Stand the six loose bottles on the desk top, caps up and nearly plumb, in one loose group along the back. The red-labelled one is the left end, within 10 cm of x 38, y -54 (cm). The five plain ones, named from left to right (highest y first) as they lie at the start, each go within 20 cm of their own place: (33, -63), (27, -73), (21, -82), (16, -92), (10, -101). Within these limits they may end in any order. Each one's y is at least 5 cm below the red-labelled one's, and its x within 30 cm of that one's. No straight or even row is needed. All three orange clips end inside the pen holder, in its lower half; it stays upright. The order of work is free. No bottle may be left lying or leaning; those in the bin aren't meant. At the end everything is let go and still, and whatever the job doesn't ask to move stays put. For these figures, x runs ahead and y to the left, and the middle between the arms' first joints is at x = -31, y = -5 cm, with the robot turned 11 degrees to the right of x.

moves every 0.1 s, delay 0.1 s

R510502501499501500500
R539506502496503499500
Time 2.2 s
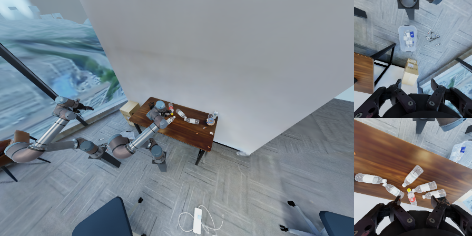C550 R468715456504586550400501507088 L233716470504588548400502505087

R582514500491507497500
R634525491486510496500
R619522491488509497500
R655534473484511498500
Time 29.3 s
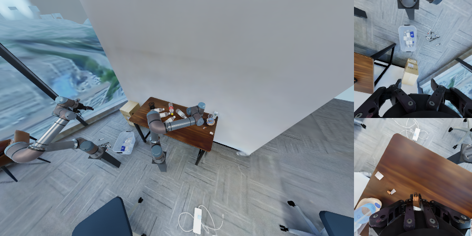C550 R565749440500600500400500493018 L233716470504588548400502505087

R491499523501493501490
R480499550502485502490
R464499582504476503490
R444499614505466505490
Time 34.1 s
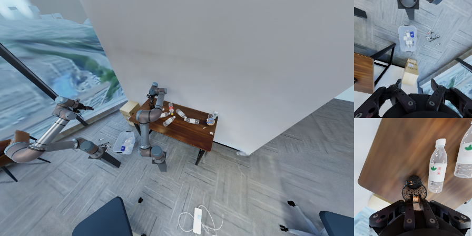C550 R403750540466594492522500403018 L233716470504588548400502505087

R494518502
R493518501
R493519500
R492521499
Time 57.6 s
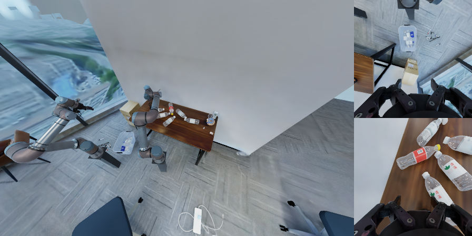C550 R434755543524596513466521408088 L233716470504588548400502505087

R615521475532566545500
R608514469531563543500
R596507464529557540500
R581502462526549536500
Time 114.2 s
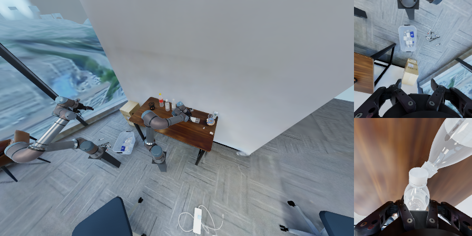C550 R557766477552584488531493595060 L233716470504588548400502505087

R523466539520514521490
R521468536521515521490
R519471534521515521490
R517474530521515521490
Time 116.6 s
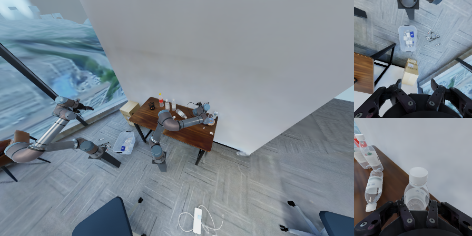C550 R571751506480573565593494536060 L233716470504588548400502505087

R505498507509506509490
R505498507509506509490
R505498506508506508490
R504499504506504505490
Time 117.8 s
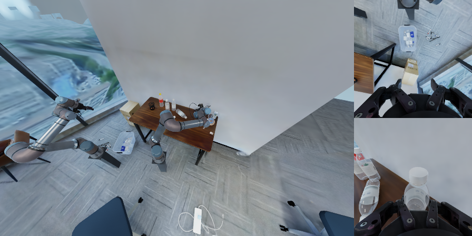C550 R572752509477565573596501529060 L233716470504588548400502505087

R501503500
R501503500
R501503500
R501502500
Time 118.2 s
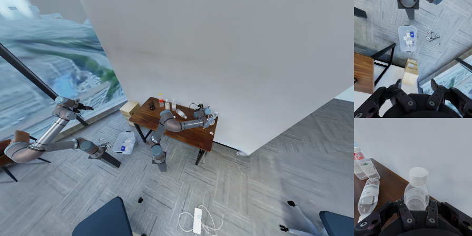C550 R572754509477565573596501529060 L233716470504588548400502505087

R501502500
hold
hold
hold
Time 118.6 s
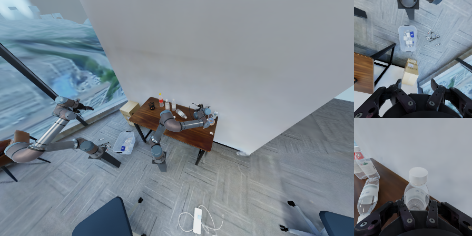C550 R572754509478565573596501529060 L233716470504588548400502505087

hold
R501500499500500500523
R501500499500500500523
R501500499500500500523
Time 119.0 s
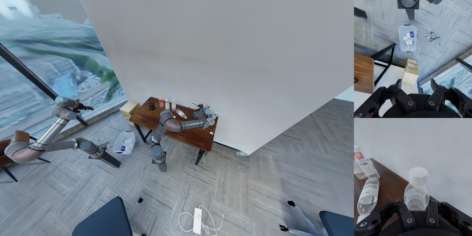C550 R572754509478565573596501529060 L233716470504588548400502505087

R501500499500500500523
R501500500500500499518
hold
hold
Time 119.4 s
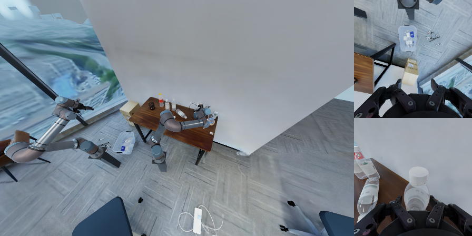C550 R572754509477565573596501529083 L233716470504588548400502505087

hold
hold
hold
hold
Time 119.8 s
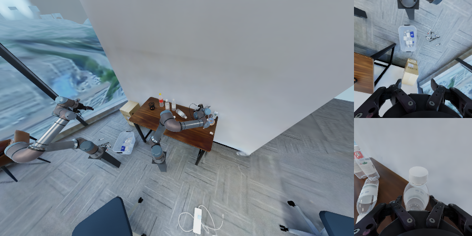C550 R572754509478565573596500529083 L233716470504588548400502505087

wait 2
R502491491
R505484482
R509472468
R513462458
R507453459501500500505
R499447463501500500505
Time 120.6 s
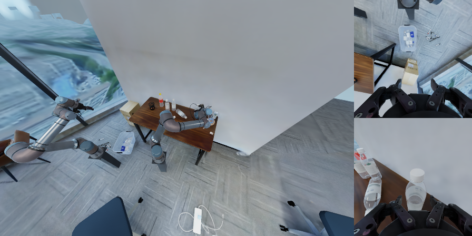C550 R575746500478565573596500529083 L233716470504588548400502505087

R483443476501500500505
R470440487500500500505
R459439496
R453439501
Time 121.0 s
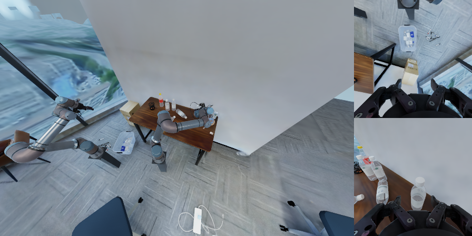C550 R570734495478564573596500529088 L233716470504588548400502505087

R449439504
R447439506
R459454505
R472468503
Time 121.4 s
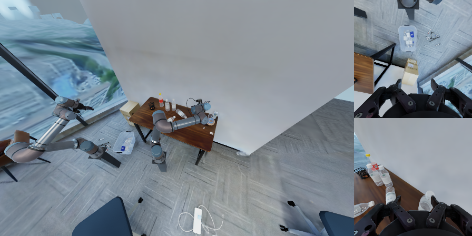C550 R558720496478565573596500529088 L233716470504588548400502505087

R484482502
R492491501
R497495500
R499497500
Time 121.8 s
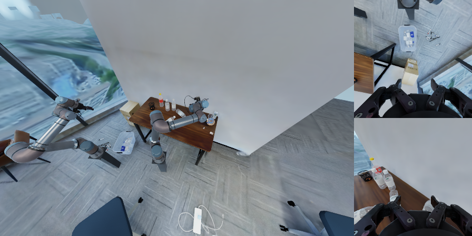C550 R554716497478565573596500529088 L233716470504588548400502505087

hold
hold
hold
hold
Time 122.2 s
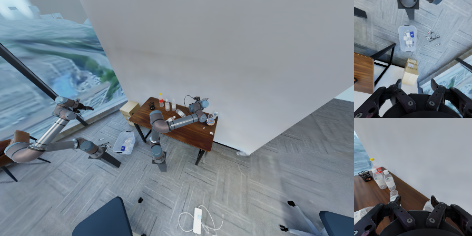C550 R554715497478565573596500529088 L233716470504588548400502505087

R491515504499497499500
R467549514495489498500
R433593522491478496500
R437587520492480496500
R413613520489473495500
R432587513492479496500
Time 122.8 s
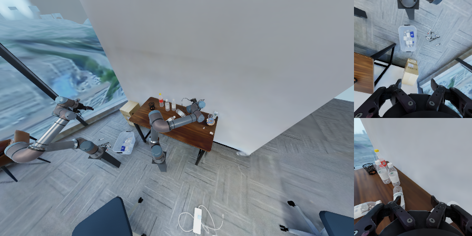C550 R541733501470570565590499543088 L233716470504588548400502505087

R420596509491476495500
R428584504492478496500
R444564501494484497500
R462543500496489498500
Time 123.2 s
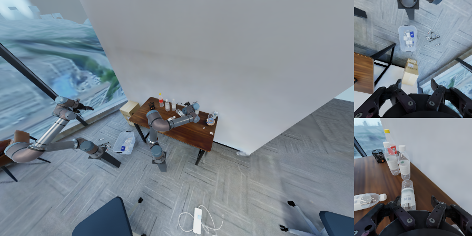C550 R523754503462575553581499559088 L233716470504588548400502505087

R479525499498494499500
R489513499499497500500
R495507500
R497505500
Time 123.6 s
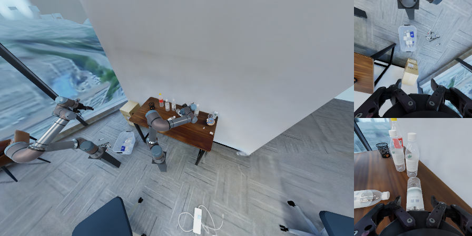C550 R518759503460577550578500563088 L233716470504588548400502505087

R499503500
R500502500
hold
hold
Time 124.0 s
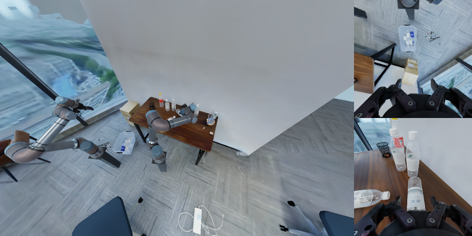C550 R518760503459577550577500563088 L233716470504588548400502505087

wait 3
R501505500
R501510501500498500500
R500514502
R500518502
R499518502500497500500
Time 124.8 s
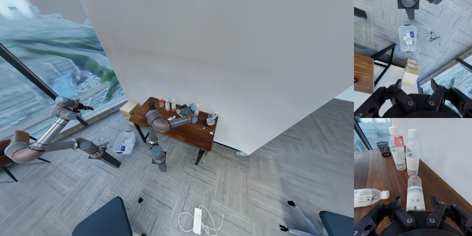C550 R518763503459576549577500564088 L233716470504588548400502505087

R499518502
R499514501
R499513501
R499512500
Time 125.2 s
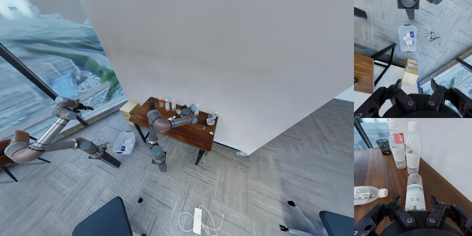C550 R518766504458576549576500565088 L233716470504588548400502505087

R499512500
R499511500
R499511500
R499510500
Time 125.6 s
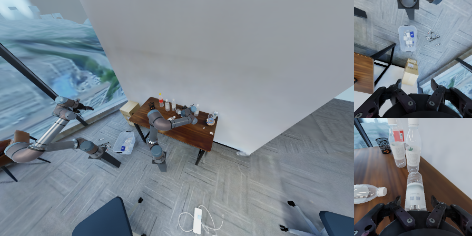C550 R518769504458576549575500566088 L233716470504588548400502505087

R499509500
R499508500
R499508500
R499507500
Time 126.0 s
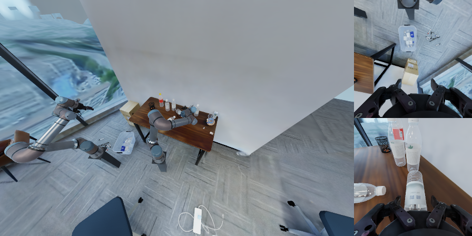C550 R518771504458576549575500566088 L233716470504588548400502505087

R499507500
R499506500
R499506500
R499505500
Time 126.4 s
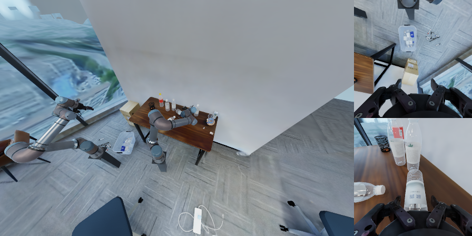C550 R518772504458576549575500566088 L233716470504588548400502505087

R499505500
R499505500
R499505500
R499505500
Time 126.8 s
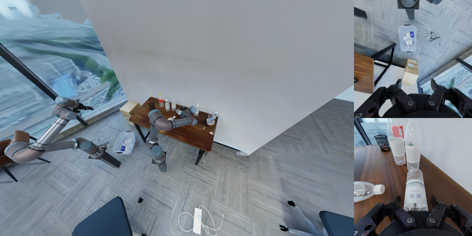C550 R518773504458576549575500566088 L233716470504588548400502505087

R499505500
R499505500
R498505500
R498504500500499500460
